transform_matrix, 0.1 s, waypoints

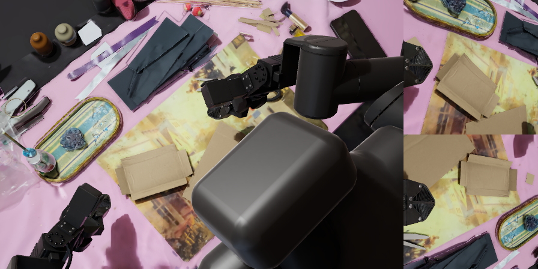R 286 -114 125, 20 42 -89, 94 -34 6, 0. L 284 200 92, 21 -48 -85, -95 -32 -6, 0. Camera 90 79 1204, 15 -12 -98, -63 -78 0
right matrix: 0.278 0.939 0.205 0.286 0.843 -0.340 0.417 -0.114 0.461 0.057 -0.886 0.125; gripper: 0.000
left matrix: 0.241 -0.947 0.212 0.284 -0.818 -0.316 -0.481 0.200 0.522 -0.057 -0.851 0.092; gripper: 0.000

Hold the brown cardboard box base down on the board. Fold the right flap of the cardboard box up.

right matrix: 0.212 0.966 0.151 0.282 0.880 -0.256 0.400 -0.092 0.425 0.048 -0.904 0.113
left matrix: 0.169 -0.973 0.156 0.292 -0.852 -0.224 -0.473 0.200 0.495 -0.052 -0.867 0.092
